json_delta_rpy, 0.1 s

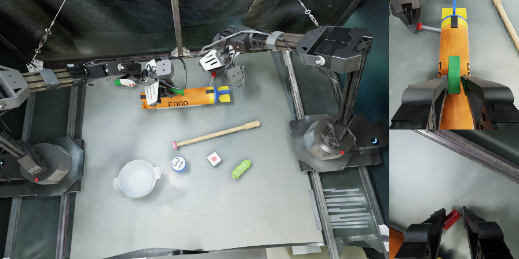R 331 -126 31, 8 11 -99, 44 -89 -6, 23. L 218 33 91, 1 -69 -73, -100 0 -2, 16. Camera -181 -17 835, 32 -1 -95, -9 -100 -1

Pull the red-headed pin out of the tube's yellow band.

{"right": {"position": {"x": -0.4, "y": 1.1, "z": 0.3}, "grip": 0.00}, "left": {"position": {"x": -0.1, "y": -1.4, "z": 0.0}, "rotation": {"roll": 0.0, "pitch": -0.1, "yaw": -0.3}, "grip": 0.00}}
